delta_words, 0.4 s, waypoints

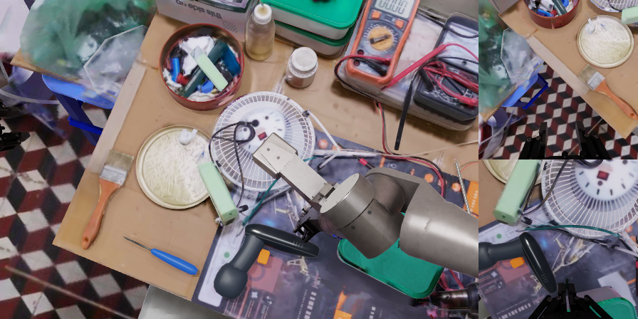R 110 982 146, -15 98 14, 70 1 71, 4. L -346 924 279, 47 85 24, 45 0 -89, 37. Camera 1097, 0 97 23, 100 0 0

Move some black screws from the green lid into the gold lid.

R left 158 down 4 away 47 tipaway 8 ccw 11 tipleft 8 close 4 L right 0 open 1
